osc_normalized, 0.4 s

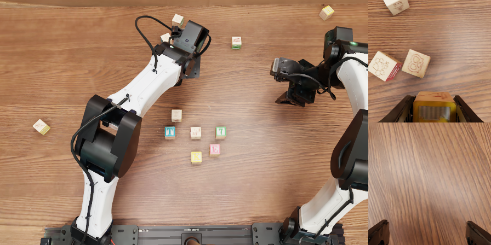R 386 -250 109, 15 44 -89, 96 -27 3, 65. L 480 27 88, 48 -2 -88, -4 -100 0, 30. Camera 16 33 895, 33 -1 -94, -1 -100 1

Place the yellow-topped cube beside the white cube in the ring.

[0.161, -0.318, 0.026, -0.145, 0.049, -0.133, -0.40, -0.245, -0.088, 0.004, -0.008, 0.006, -0.001, 0.61]
